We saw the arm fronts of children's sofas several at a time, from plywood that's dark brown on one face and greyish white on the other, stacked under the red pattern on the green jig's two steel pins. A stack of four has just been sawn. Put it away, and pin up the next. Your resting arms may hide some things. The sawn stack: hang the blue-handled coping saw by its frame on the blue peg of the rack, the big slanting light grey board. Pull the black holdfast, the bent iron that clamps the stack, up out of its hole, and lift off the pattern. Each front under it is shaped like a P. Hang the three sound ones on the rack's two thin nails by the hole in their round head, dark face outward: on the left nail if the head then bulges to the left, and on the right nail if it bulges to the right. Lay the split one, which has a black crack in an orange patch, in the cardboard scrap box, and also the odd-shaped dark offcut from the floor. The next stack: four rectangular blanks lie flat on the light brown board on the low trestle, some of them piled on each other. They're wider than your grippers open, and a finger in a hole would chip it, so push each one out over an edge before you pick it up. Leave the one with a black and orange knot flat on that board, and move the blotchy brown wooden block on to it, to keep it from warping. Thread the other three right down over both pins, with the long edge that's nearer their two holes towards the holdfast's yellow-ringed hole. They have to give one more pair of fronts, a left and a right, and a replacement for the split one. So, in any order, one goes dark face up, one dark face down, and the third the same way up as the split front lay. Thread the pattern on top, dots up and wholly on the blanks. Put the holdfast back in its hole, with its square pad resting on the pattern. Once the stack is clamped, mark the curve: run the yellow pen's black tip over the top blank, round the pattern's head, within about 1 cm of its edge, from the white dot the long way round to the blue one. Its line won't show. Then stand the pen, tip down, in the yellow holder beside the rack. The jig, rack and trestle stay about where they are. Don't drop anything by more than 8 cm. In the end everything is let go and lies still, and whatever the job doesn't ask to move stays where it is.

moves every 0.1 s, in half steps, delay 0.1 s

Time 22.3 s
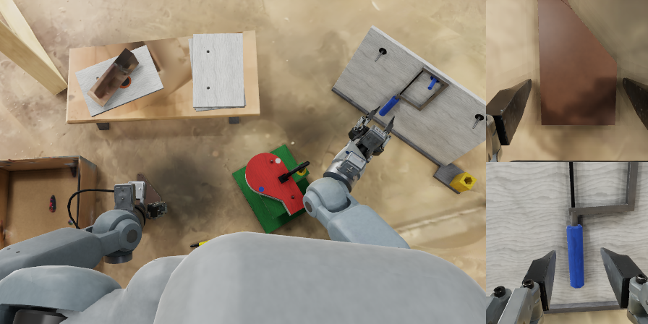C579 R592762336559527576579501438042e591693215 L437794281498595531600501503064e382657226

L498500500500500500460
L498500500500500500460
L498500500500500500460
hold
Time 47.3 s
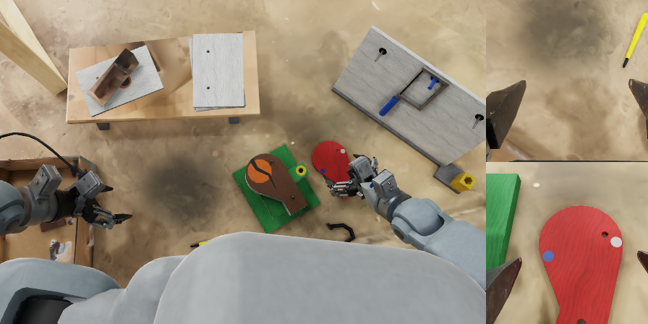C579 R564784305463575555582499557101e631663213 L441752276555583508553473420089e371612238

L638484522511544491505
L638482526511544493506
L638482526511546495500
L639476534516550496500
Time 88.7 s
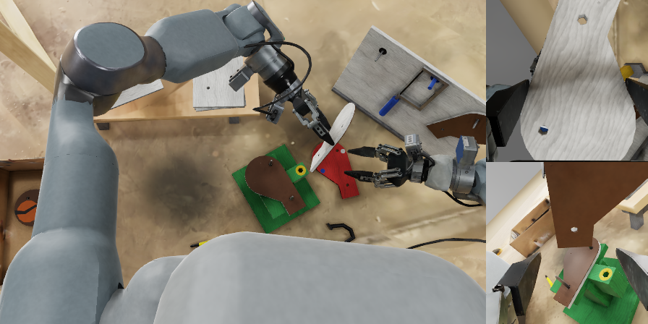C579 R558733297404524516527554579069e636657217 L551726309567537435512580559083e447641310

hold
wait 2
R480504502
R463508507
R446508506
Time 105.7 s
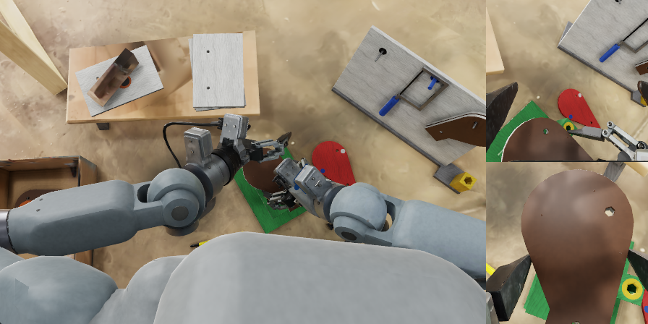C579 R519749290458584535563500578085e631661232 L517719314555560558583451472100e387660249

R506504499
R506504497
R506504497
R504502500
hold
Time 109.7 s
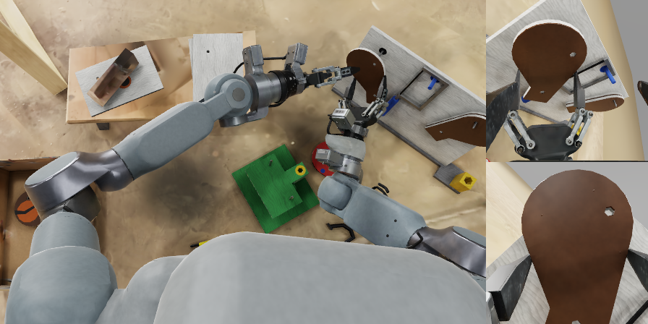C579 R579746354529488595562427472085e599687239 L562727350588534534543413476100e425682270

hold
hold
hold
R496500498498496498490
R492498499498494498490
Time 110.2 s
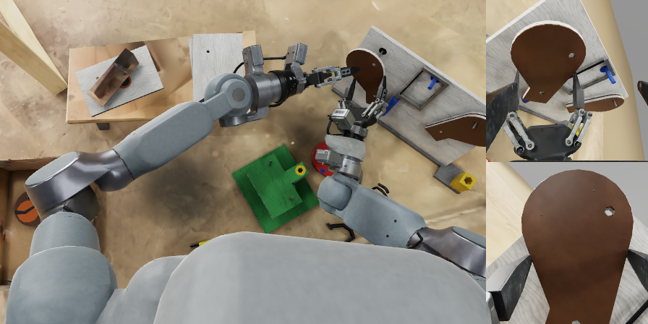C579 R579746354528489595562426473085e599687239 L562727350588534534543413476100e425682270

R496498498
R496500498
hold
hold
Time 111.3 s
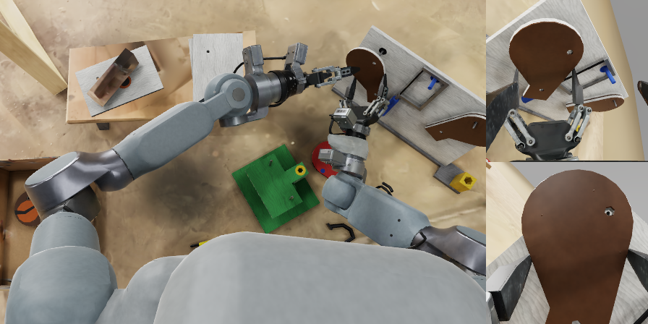C579 R580747356525489596562425475085e600687239 L562727350588534534543413476100e425682270

R512506513
R510504513
R505502509
R503500506
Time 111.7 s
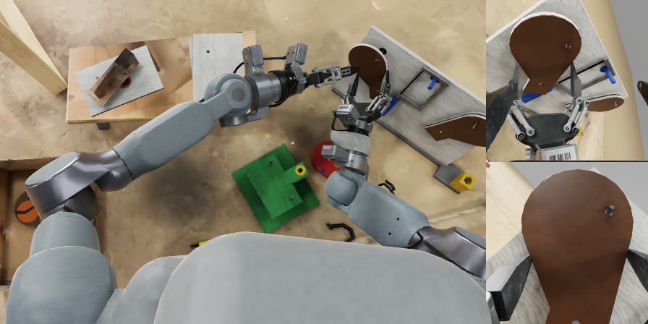C579 R582748358526489596562425475085e599687238 L562727350588534534543413476100e425682270

hold
hold
R503500510
R510502517
R514504518
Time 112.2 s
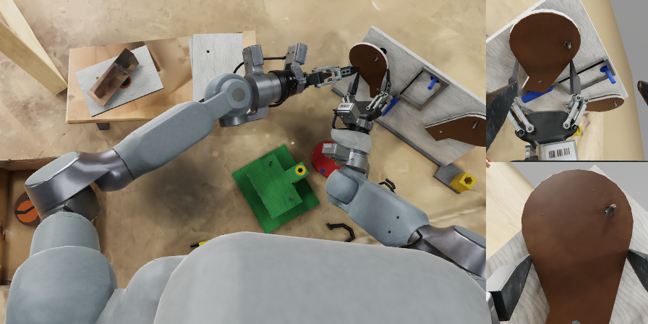C579 R582748360526489596562426475085e598687239 L562727350588534534543413476100e425682270

R514504516
R507502509
R502500504
R500500502500500500516
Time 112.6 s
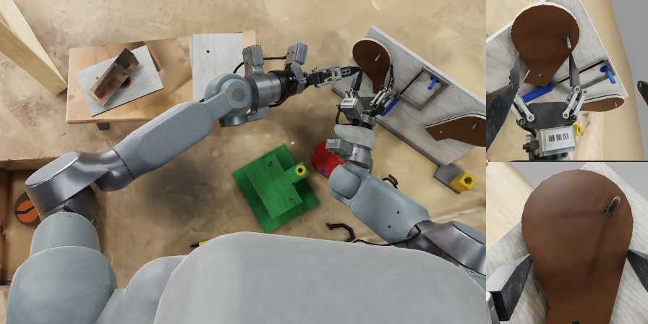C579 R584749362526489596562425475085e597687241 L562727350588534534543413476100e425682270

R500500502500500500516
R500500502500500500514
R498500500500500500505
hold
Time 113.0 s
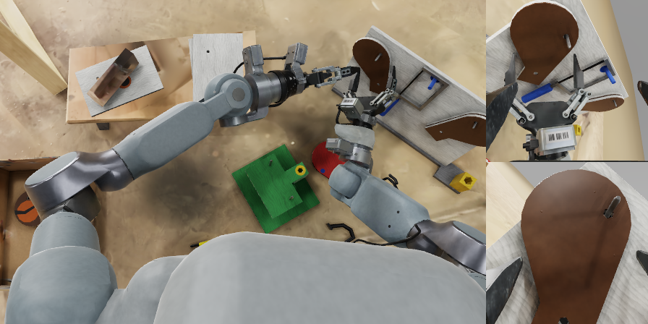C579 R584748362526489596562425475100e597687241 L562727350588534534543413476100e425682270

hold
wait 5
R495504474 L474504505497496510500
R488506449 L447508512495494523500
R487512441 L412506523494494535495
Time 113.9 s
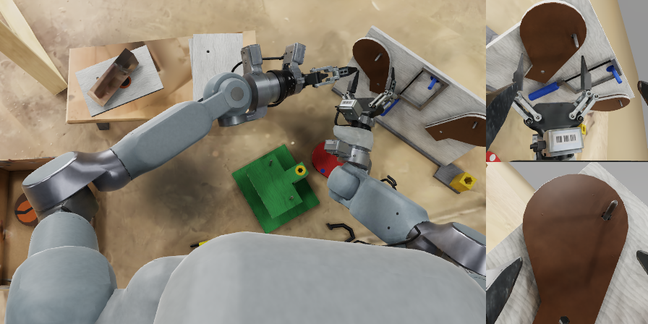C579 R583749358526489596562426474100e598688239 L556730351584542535551416480100e422680270

R490510449 L390504527495492545495
R495504472 L377502531496490549492
R501502488e497506476 L378504527494492551495
R504498498e495506478 L375506531492492553493
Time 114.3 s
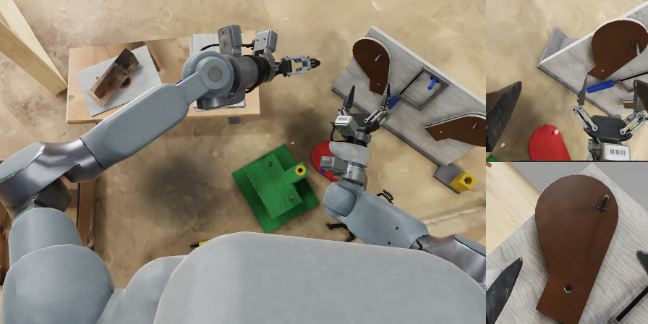C579 R581749352525489596562425475100e599688235 L531734356560571536579440488093e414673273

R508504497 L375504533494490551495
L373506533494490551493
L373514529492492553495
L381514530492492549494e504454550
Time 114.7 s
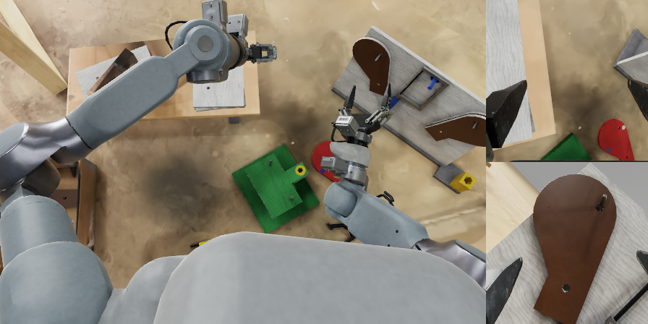C579 R581750351526489596562426475100e598689232 L503736363525590534597474497085e412665280

L390512527493490545500e506452550
Re494506483 L412508523496492535500
Re492506481 L441508515497496525500
R504504498 L474506505497498512500e502478518
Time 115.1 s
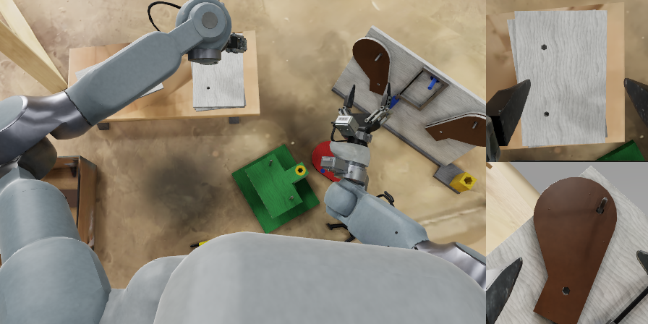C579 R581750351526489596562426475100e598689231 L485738367499595531600500503081e413659288

L494504501e497482512
L494500501
L494502499
L496502500
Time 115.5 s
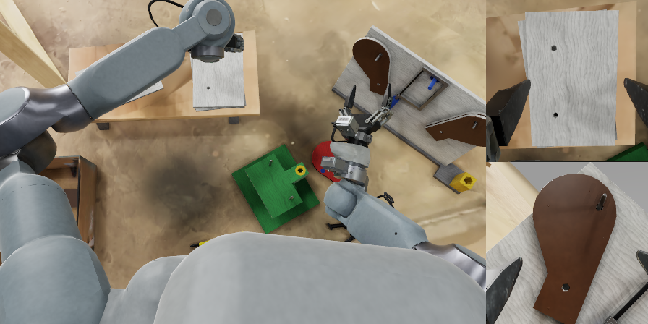C579 R581750351526489596562425475100e597690231 L485739367498595531600501503081e414657289

L496502500
hold
hold
hold
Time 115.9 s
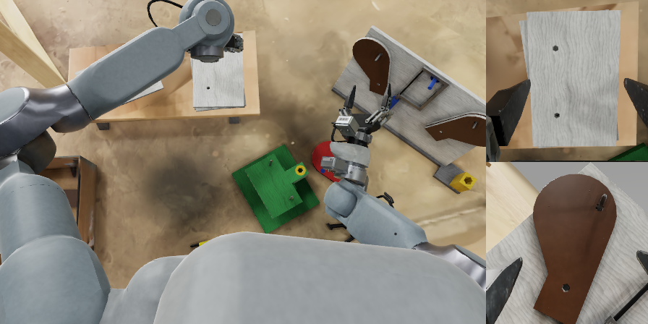C579 R581750351526489596562425475100e597690231 L484739367498595531600501503081e415657290

hold
L499512522
L499526544
L497542573
L493554593e558478547
L487554590e560470549
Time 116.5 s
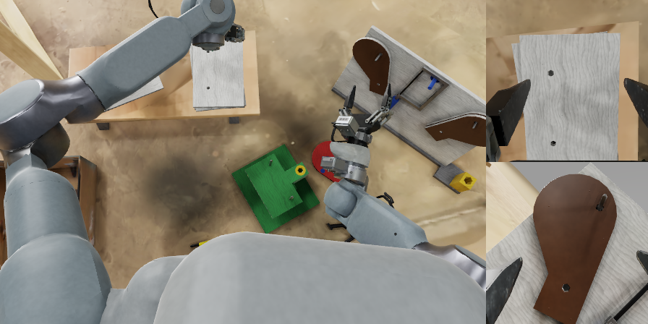C579 R581750351526489596562425475100e597690230 L486746380500595531600499502081e422656294

L478546585
L485538558
L488534536
L492536517e528488515
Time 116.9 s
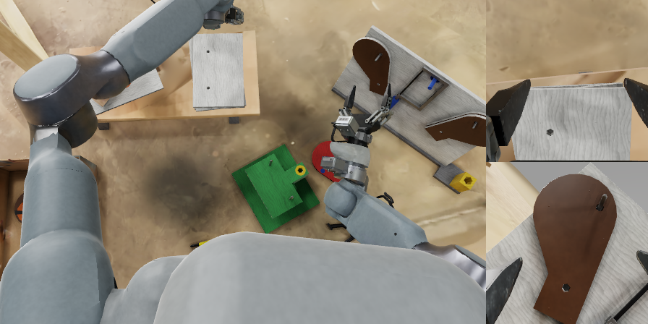C579 R581750351526489596562425475100e597690230 L484754393499595531600501503081e432653301

L497538506e522488513
L494532501
L497530492
L502520480
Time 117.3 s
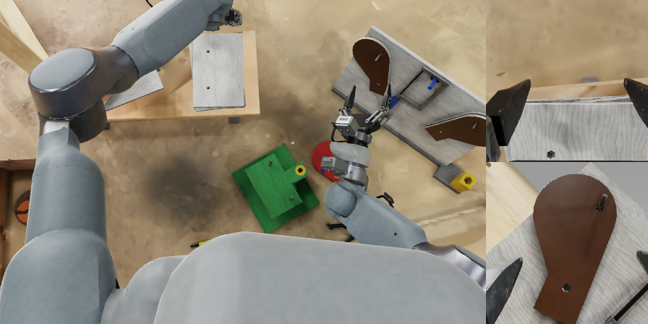C579 R581750351526489596562425475100e597690230 L483760394498595531600501504081e435652302

L504510467
L507504457e465490494
L508504449e461488493
L507504443
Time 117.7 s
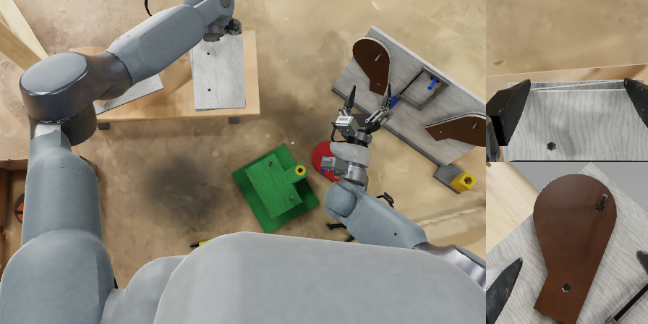C579 R581750351526489596562425475100e597690230 L483761386497595532600501504081e429652300

L509504439
L510508436
L510508436
L510494463
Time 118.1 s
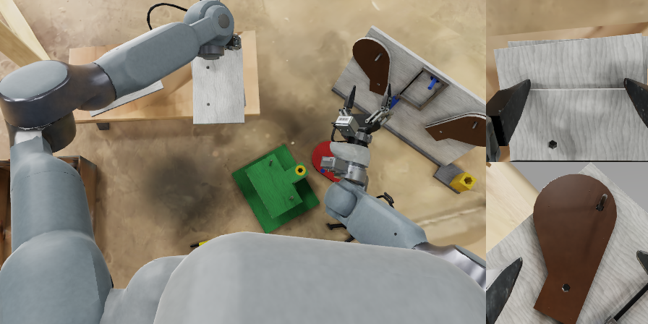C579 R581750351526489596562425475100e597690230 L483761376497595532600501504081e423652298

L509482489
L504452503
L503430506502500496500e472464505
L497436478507496477490e422470469
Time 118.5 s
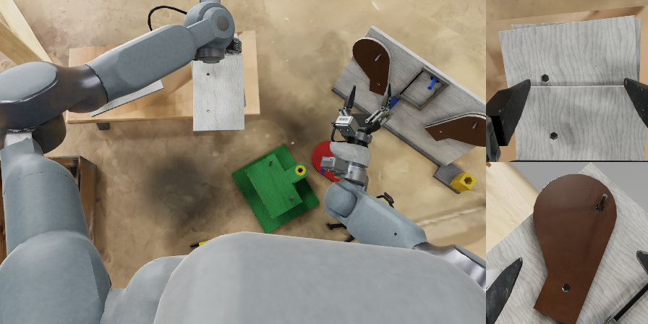C579 R581750351526489596562425475100e597690230 L484752375501595532600497505080e413649292

L488456449514492462490
L475472410516486446482
L485470391520484433487
L477476378522482429480
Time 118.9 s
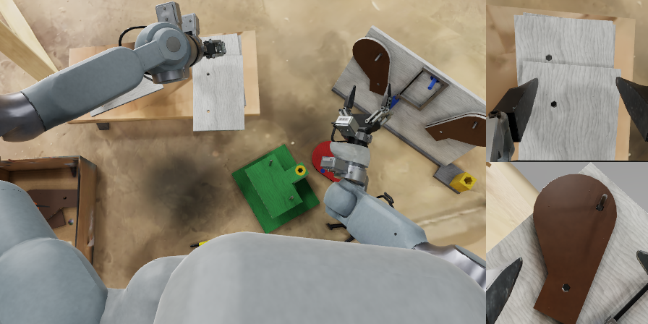C579 R581750351526489596562425475100e597690230 L478744364529584546591461513063e394644277

L479484372519482427486
L471504373518482429485
L478514418509490461492e476500432
L474528419508490463495e490518447
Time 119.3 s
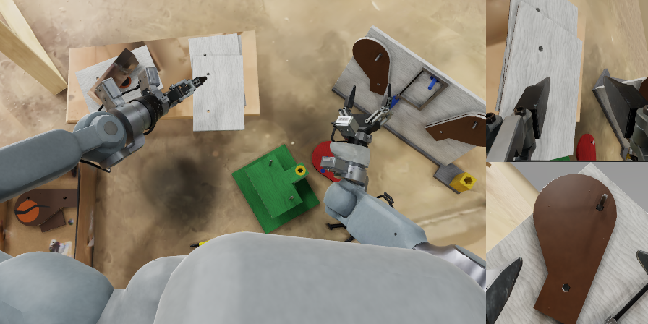C579 R581750351526489596562425475100e597690230 L474743342555558560563424514044e378641253

L487498457512490464500
L465542424506488463494
L481514456510490469495
L469546423508488465500
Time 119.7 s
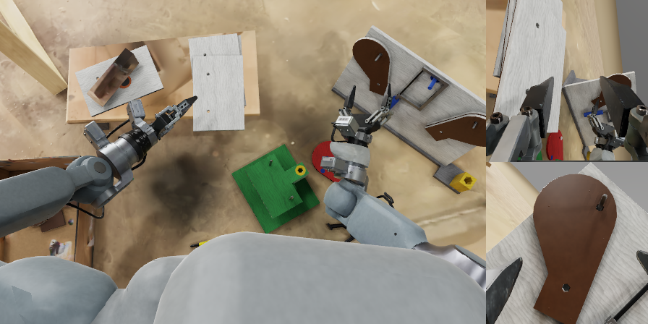C579 R581750351526489596562425475100e597690230 L471744332564534569538408510039e379648246

L474522431516484450500
L467554413509486455500
L473538441506490469495
L477528462504492481495
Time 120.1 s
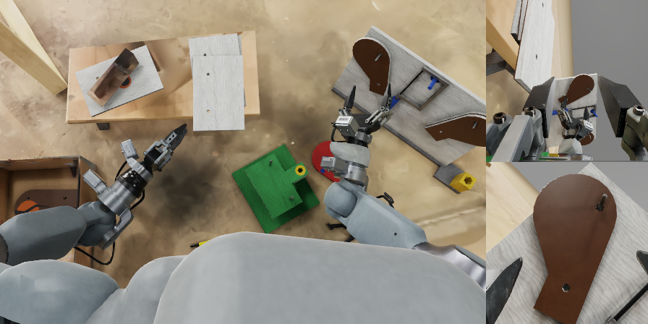C579 R581750351526489596562425475100e597690230 L467746318563505577505400502037e385660241

L488512485503496492500
L499510494e506512485
Le503506488
hold
